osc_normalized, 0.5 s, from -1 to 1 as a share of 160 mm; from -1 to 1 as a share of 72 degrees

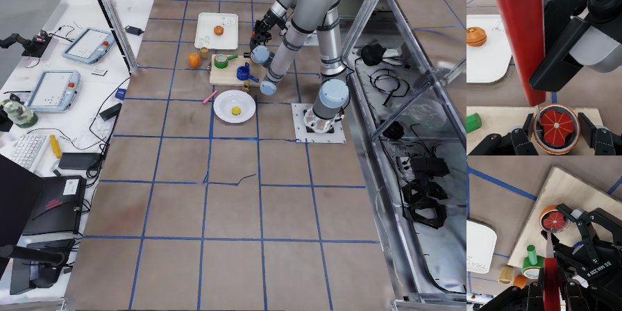R 329 -83 147, 56 24 -79, -43 90 -2, 18. L 317 -81 48, 1 -77 -64, -100 -1 0, 58. Camera 462 1122 1000, -2 -48 -88, -100 -1 3

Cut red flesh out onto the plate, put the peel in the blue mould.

[0.004, 0.002, -0.036, 0.000, 0.000, 0.000, 1.00, 0.000, 0.000, 0.000, 0.000, 0.000, 0.000, 0.56]
